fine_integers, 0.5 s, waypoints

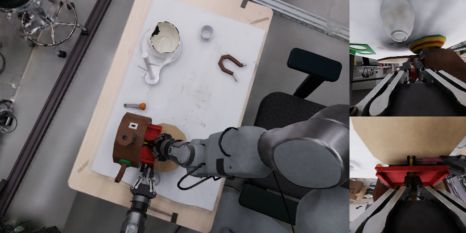R 485 -200 100, 53 25 -81, -42 91 0, 5. L 433 -142 72, 38 -80 -47, 91 42 3, 9. Camera 399 -233 1037, 8 -11 -99, -78 -62 1
48540,-19969,10000,-5438,24652,1743,542,43270,-14209,7221,11631,17866,-6653,942

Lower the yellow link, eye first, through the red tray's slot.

48532,-19982,10002,-5437,24656,1747,0,43620,-15069,7215,11648,17852,-6665,0
